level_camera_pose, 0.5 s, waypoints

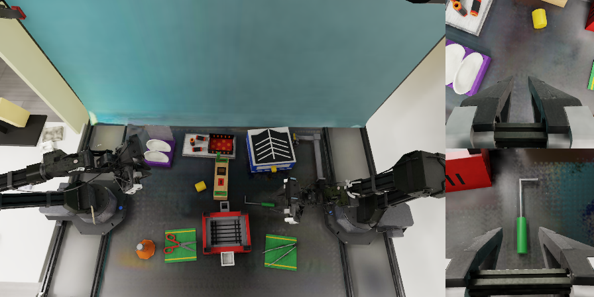R 193 985 261, -76 65 6, 8 1 100, 39. L -238 821 321, 55 82 19, 32 1 -95, 16. Camera 1034, 1 90 44, 100 -1 0
R548746315424565506508501600039 L441705330555582519532501405016

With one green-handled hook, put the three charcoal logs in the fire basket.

R545755315424565506508501600040
